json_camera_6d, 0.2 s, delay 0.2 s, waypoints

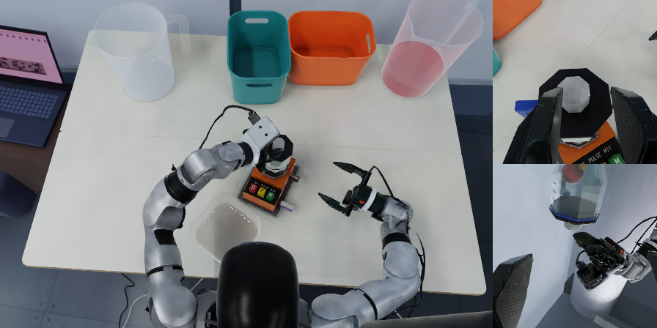R 199 38 893, -89 -46 9, -46 86 -20, 80. L 66 -43 841, 67 -22 71, 56 77 -30, 33. Camera 990, 1 -41 -91
{"right": {"position": [0.199, 0.038, 0.893], "rotation": [-0.017, 0.222, 0.975, -0.464, 0.862, -0.205], "gripper": 0.080}, "left": {"position": [0.066, -0.043, 0.841], "rotation": [0.478, -0.600, -0.641, 0.563, 0.770, -0.300], "gripper": 0.033}}

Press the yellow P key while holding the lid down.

{"right": {"position": [0.200, 0.038, 0.892], "rotation": [-0.012, 0.216, 0.976, -0.459, 0.866, -0.197], "gripper": 0.082}, "left": {"position": [0.066, 0.010, 0.838], "rotation": [0.729, -0.464, -0.503, 0.401, 0.885, -0.235], "gripper": 0.005}}
